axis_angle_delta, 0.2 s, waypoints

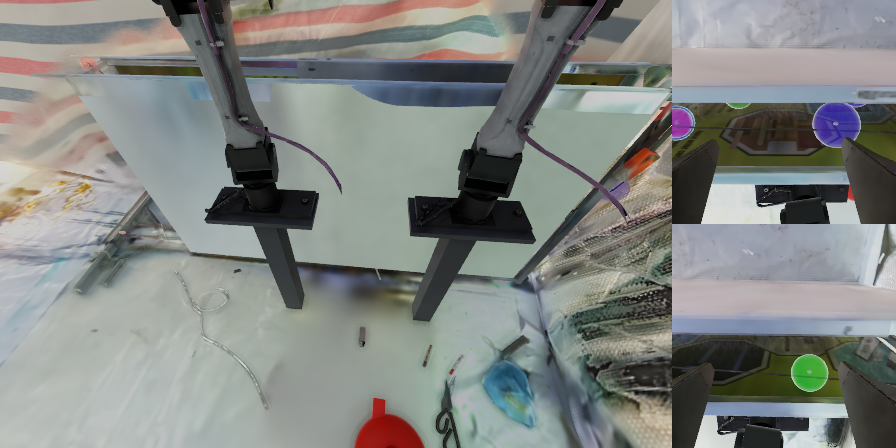R 278 -254 783, 49 1 -87, 1 -100 -1, 87. L 275 252 775, 47 0 -88, 0 -100 0, 87. Camera -399 -2 892, 64 10 -76, 11 -99 -4

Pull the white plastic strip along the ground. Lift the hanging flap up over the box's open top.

right position: -0.8 0.7 -0.2
left position: -0.1 -0.1 -0.1; rotation: -0.58 0.06 0.81 2.9
